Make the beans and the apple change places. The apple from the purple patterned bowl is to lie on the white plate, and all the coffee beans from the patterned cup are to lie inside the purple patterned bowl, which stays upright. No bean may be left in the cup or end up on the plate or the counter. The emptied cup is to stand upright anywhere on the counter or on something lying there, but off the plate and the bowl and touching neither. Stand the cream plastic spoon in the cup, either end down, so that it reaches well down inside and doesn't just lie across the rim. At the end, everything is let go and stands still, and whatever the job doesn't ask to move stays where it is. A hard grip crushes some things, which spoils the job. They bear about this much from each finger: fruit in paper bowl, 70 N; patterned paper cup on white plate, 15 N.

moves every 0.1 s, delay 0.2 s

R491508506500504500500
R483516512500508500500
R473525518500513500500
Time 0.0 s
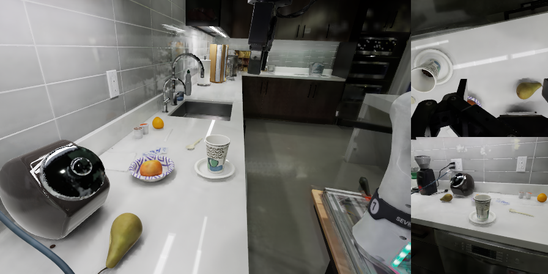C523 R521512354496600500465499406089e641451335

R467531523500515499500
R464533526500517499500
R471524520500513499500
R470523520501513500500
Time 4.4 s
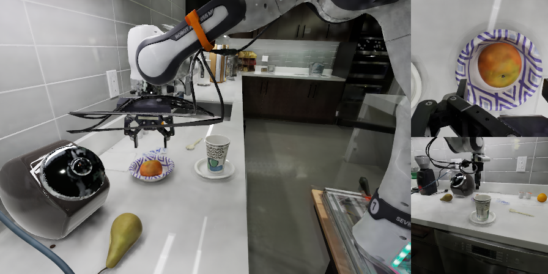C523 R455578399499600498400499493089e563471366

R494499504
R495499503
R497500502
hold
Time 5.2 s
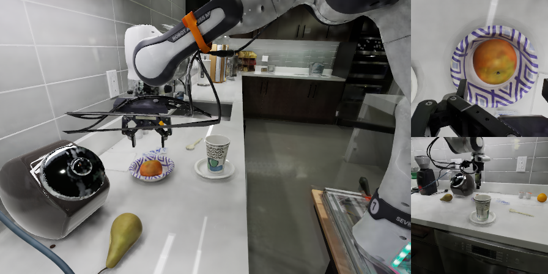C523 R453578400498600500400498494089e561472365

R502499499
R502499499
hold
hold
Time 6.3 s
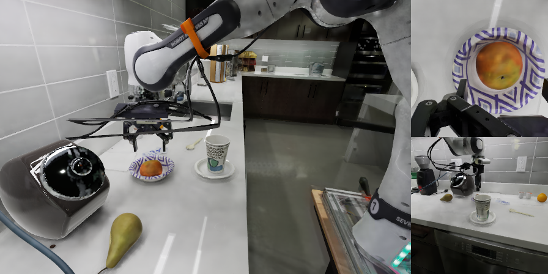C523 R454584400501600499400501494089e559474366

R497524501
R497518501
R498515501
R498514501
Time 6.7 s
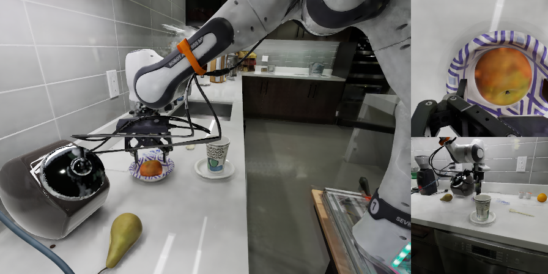C523 R454593400501600499400501494089e557478367

R498514501
R498514501
R499514501
R499514501
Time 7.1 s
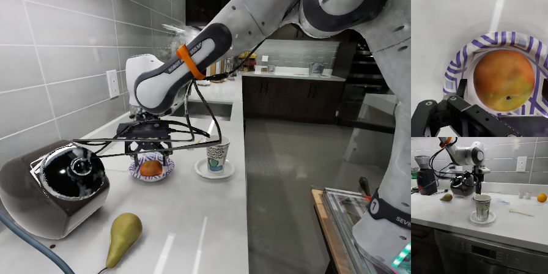C523 R453596400501600499400501494089e556479368

R499511501
R499508501
R499505501
R499504501
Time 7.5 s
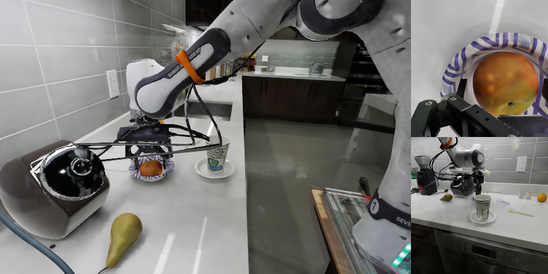C523 R453598400501600499400501493089e555480368

R500503501
R501502500
hold
hold
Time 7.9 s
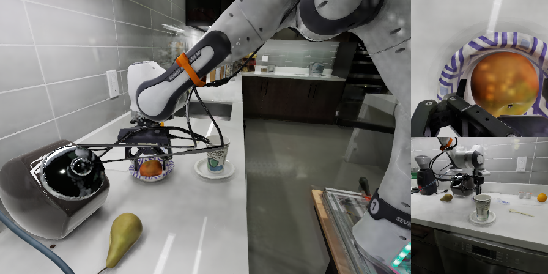C523 R453599400499600499400499494089e555480368

R501498500
R501497500
R501497500
R501498500
R501498500
R501498500
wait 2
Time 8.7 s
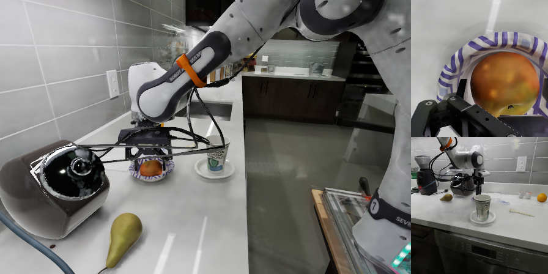C523 R453599400499600500400499494089e555480368

hold
hold
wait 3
R500500500499500499460
R500500500499500499460
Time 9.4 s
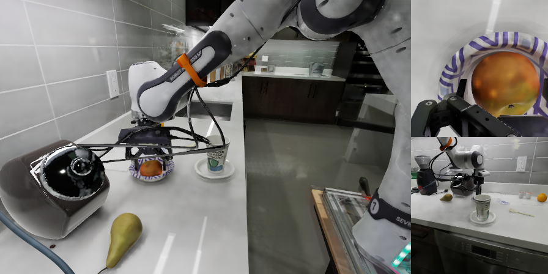C523 R453599400499600500400499494089e555479368

R500500500499500499460
R500500500499500499465
R500501500499500499468
R500501500499500499468
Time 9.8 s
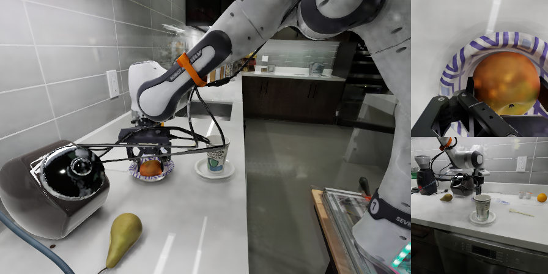C523 R453599400499600500400499494073e555479368

R499500500499500499468
hold
R498501500
R497501500
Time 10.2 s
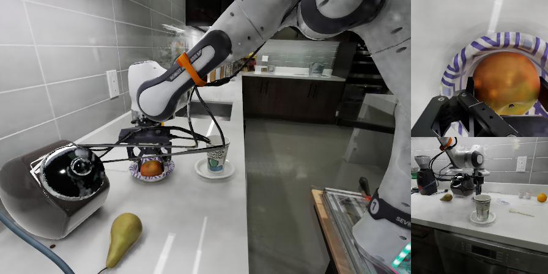C523 R454599400500600499400500494073e555479368

R496501501
R496487501
R496473501
R506456509
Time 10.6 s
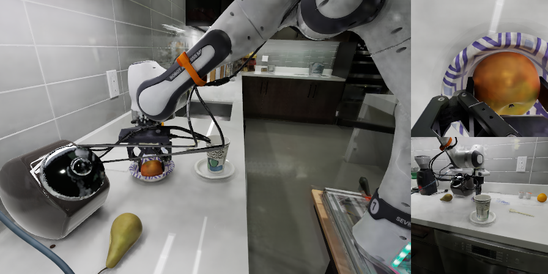C523 R454599400501600499400501494073e556479368

R518442516
R530449524
R539462528
R545477528
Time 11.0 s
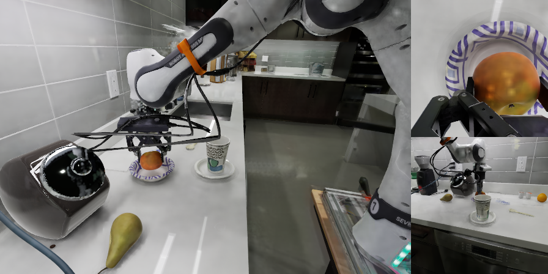C523 R455587405501600500400501495073e559476368

R539490517
R539494515
R538494516
R540493521
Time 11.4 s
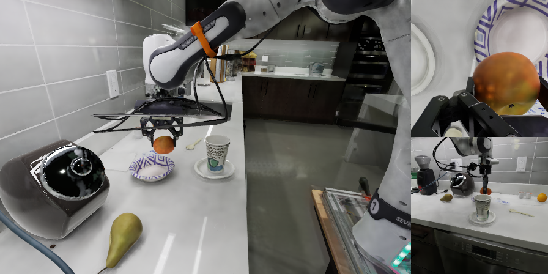C523 R465582414502600499400502495073e565470370

R533492517500499503490
R533493519500499504490
R534495519500499504490
R538496522500498504490
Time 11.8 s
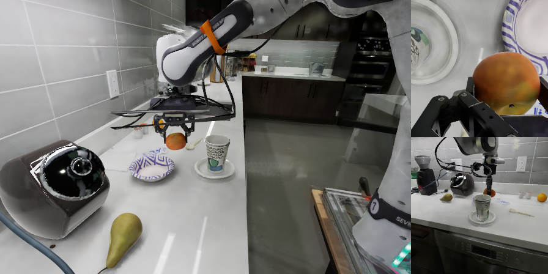C523 R474581422503600499400503495073e569467371

R531496517501498504490
R532497519501499504490
R533499519501499504490
R537500523500499504490
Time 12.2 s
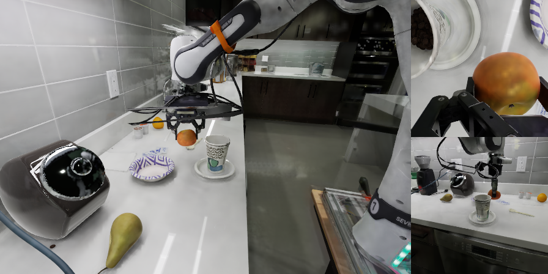C523 R483581430503600499400503495073e573465372

R530500517500499504490
R531501519501499504490
R532502520501499504490
R535503522501498504490
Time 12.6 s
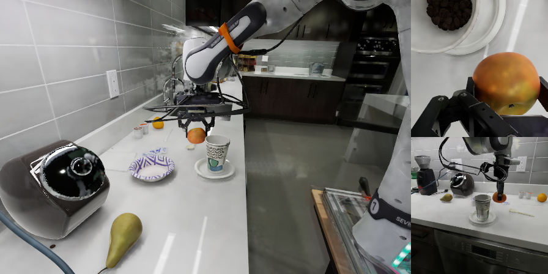C523 R492582438503600498400502495073e576464374

R529502517501498503490
R530504518501499503490
R530505519501499504490
R532507522501499504490
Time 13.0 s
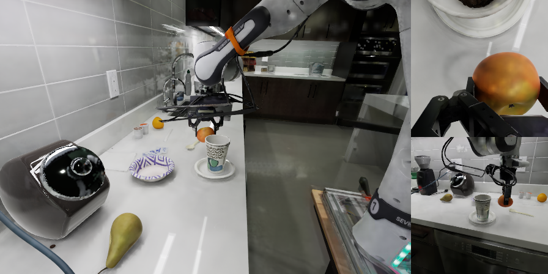C523 R501584445503600498400503495073e579463376

R527506517501499504490
R522512513501499504490
R515517508501499504490
R511520506501498503490
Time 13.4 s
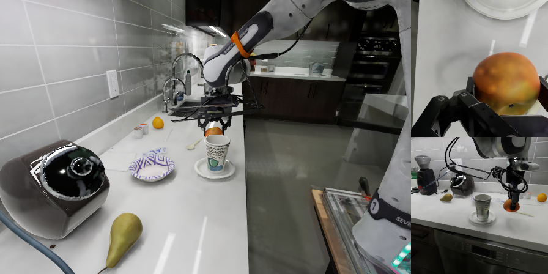C523 R510587452502600498400502495073e580463378

R508521506502498503490
R505516505502499503490
R502514503502499503490
R501513501501499503490
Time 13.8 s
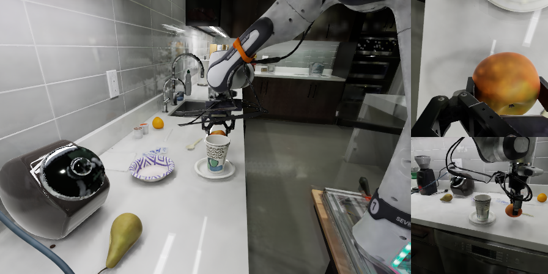C523 R513592454502600498400502495073e580464380

R500512501501499503490
R500512501501499503490
R500512501502499503490
R500512502502499503490
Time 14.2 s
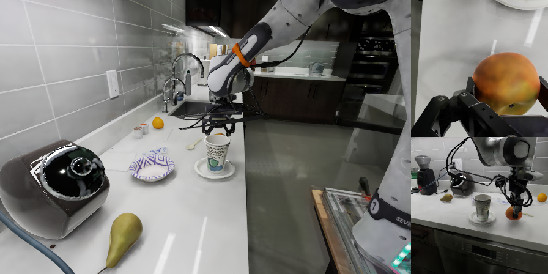C523 R513595454502600498400502495073e579466381

R500511501502499503490
R500508501502499503490
R500505501501499503490
R500503501501499503490
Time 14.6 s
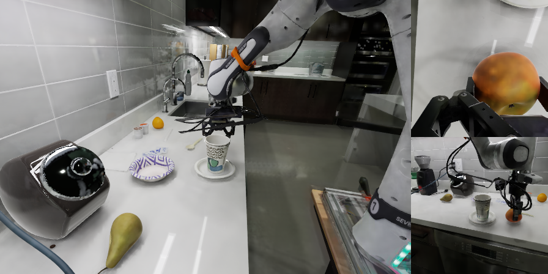C523 R513598454502600498400502495073e578467382

R500502501501499503490
R500502501502499503490
R500502501502499503490
R501502500501499503490
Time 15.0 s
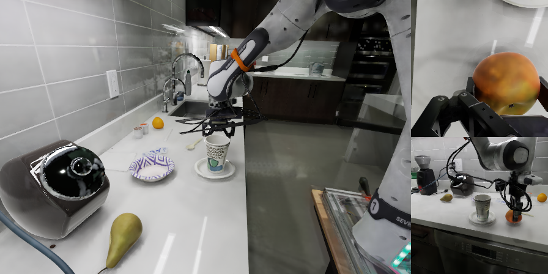C523 R513598454502600498400502494073e578467382

R502501499
R501499499
R501499498
R502499497
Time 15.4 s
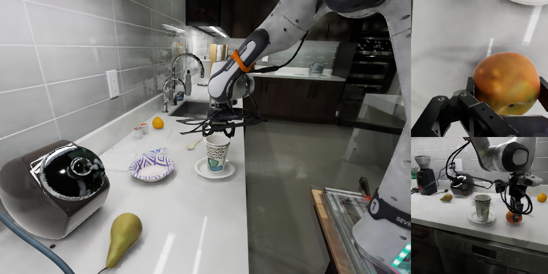C523 R513599455500600499400499494073e578467382

R501499497
R501499497
R501499497
R501499498
